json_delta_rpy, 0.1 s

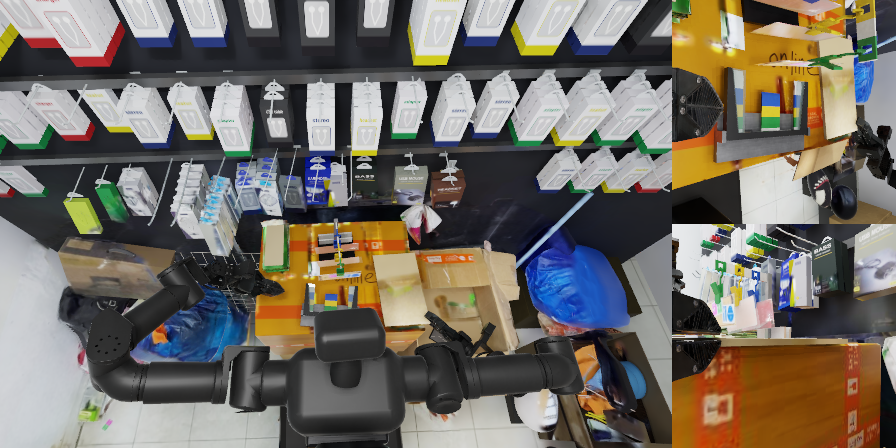R 241 -312 4, 69 72 0, 0 0 -100, 8. L 296 205 131, -4 -76 -65, -100 6 0, 0. Camera -81 25 1275, 48 -1 -88, -1 -100 0

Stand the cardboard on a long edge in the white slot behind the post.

{"right": {"position": {"x": 1.2, "y": 0.0, "z": 0.2}, "rotation": {"roll": -0.1, "pitch": -0.2, "yaw": 0.0}, "grip": 0.00}}
